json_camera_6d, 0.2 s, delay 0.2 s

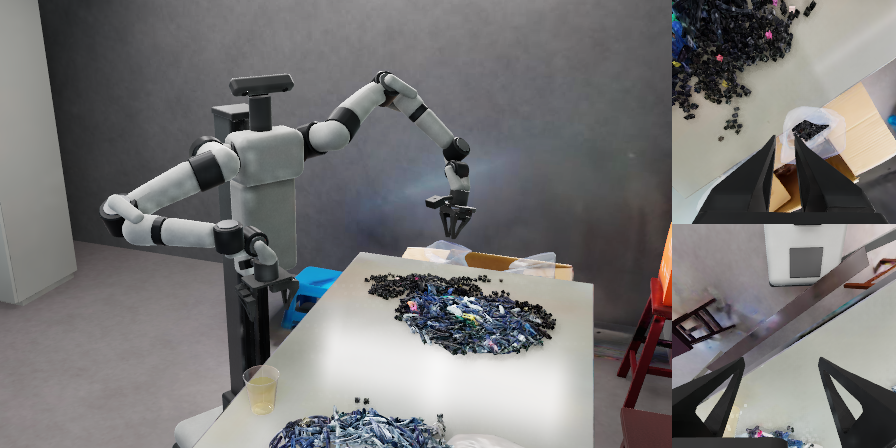R -158 204 1555, 2 92 39, 83 -23 51, 90. L 343 31 1962, -17 98 14, -54 -21 82, 23. Base. Camera 806, 0 -94 -34
{"right": {"position": [-0.158, 0.204, 1.555], "rotation": [-0.555, -0.311, 0.772, 0.832, -0.230, 0.505], "gripper": 0.090}, "left": {"position": [0.343, 0.031, 1.962], "rotation": [-0.828, -0.066, -0.558, -0.535, -0.208, 0.819], "gripper": 0.023}, "base": [0.000, 0.000, 0.000]}

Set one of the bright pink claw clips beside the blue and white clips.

{"right": {"position": [-0.158, 0.204, 1.555], "rotation": [-0.555, -0.311, 0.772, 0.832, -0.230, 0.505], "gripper": 0.089}, "left": {"position": [0.326, 0.069, 1.862], "rotation": [-0.631, -0.209, -0.748, -0.732, -0.162, 0.662], "gripper": 0.023}, "base": [0.000, 0.000, 0.000]}
